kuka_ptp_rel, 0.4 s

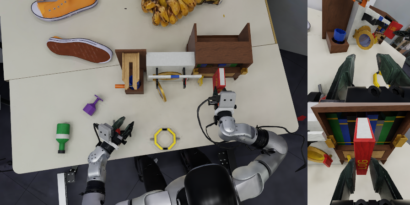R joints -36 -58 25 -43 95 24 -81, 325 -167 163, 91 -17 -38, -18 -98 -1, 22. L joints 7 84 -13 -8 -92 -5 -40, 284 183 130, 66 -73 -16, -63 -66 42, 41. Camera 140 118 1106, 19 -4 -98, -21 -98 0

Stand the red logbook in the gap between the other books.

R: PTP_REL {A1 0.47, A2 0.15, A3 0.41, A4 2.96, A5 -4.25, A6 0.26, A7 4.96}
R: GRIP(4.1)
L: GRIP(41.5)
